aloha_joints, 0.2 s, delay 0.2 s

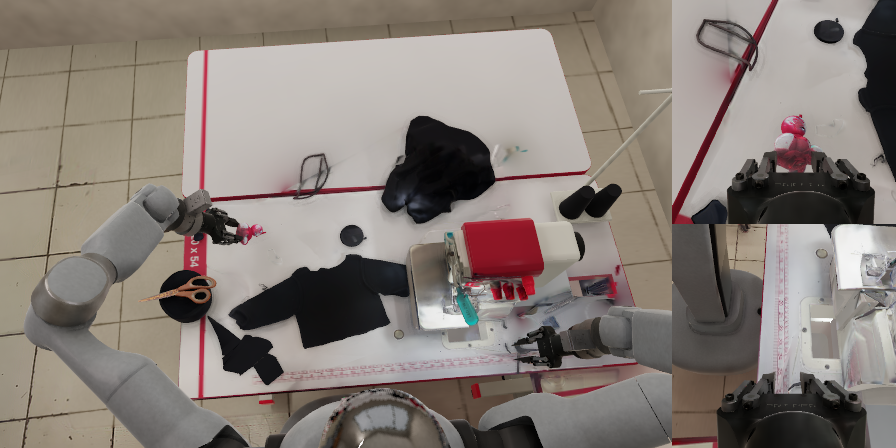R joints -93 -34 -11 112 28 28 -15, 196 -396 72, 5 45 -89, 100 1 6, 29. L joints 145 45 -62 -69 -70 0 45, 560 264 76, 13 -48 -87, -96 -28 1, 40. Camera 40 39 1326, 39 -2 -92, -8 -100 -1
[2.529, 0.780, -1.090, -1.201, -1.230, 0.002, 0.794, 0.39, -1.628, -0.589, -0.201, 1.951, 0.495, 0.480, -0.264, 0.29]

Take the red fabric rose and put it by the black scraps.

[2.781, 0.910, -1.158, -0.740, -1.332, -0.107, 0.948, 0.00, -1.773, -0.472, 0.081, 1.572, 0.475, 0.559, -0.558, 0.28]
